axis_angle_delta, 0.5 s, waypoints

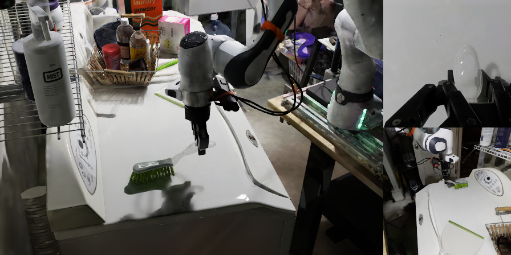R 616 11 91, -6 2 -100, 30 95 1, 39. Camera 1131 873 920, -39 -69 -60, -87 49 0

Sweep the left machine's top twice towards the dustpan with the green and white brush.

position: -2.9 -7.3 -0.3; rotation: 0.18 0.98 0.01 2.8; gripper: 0.0
